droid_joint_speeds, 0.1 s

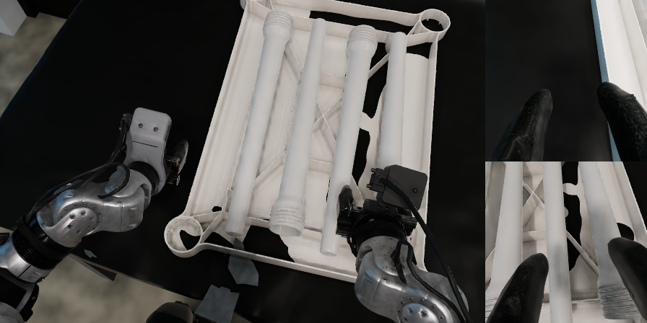R joints -30 -32 9 -22 86 65 -56, 345 -123 145, 76 12 -64, 16 -99 0, 48. L joints -18 46 -13 -22 -80 49 59, 338 181 99, 78 11 -61, 14 -99 0, 35. Camera 89 -38 714, 39 15 -91, 35 -94 0

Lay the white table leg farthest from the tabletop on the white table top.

[-0.01, -0.01, -0.02, -0.01, 0.03, 0.01, -0.03, 0.34, 0.00, 0.00, 0.00, 0.00, 0.00, 0.00, 0.00, 0.50]
